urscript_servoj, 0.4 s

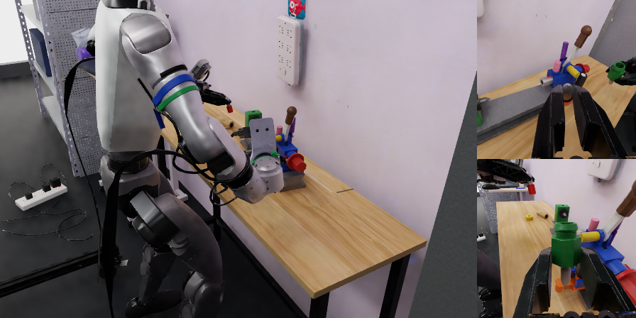R joints -25 -39 61 46 54 -57 54, 239 -59 138, 25 96 -9, 97 -24 10, 26. L joints 15 52 -32 -17 -44 -22 -9, 214 112 185, 80 -57 -17, -54 -82 20, 9. Camera -87 -875 585, 28 83 -48, 95 -32 0
servoj([-0.4374, -0.6836, 1.0648, 0.8035, 0.9440, -0.9885, 0.9373]) # right
rq_move(172) # right
servoj([0.2611, 0.9130, -0.5639, -0.2915, -0.7614, -0.3921, -0.1508]) # left
rq_move(225) # left

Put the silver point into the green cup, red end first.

rq_move(255) # right
servoj([-0.3111, 0.8159, -0.7195, -0.2754, -0.7382, -0.0296, -0.4256]) # left
rq_move(255) # left
